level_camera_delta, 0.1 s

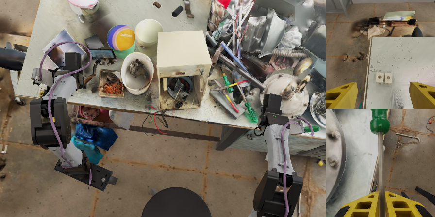R 427 1209 236, 49 87 3, 8 -2 -100, 5. L -455 1192 411, -84 54 8, 10 2 99, 55. Camera 1267, 0 97 26, 100 0 0

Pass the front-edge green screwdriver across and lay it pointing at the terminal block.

R465449474514491504495 L514492490502506494501
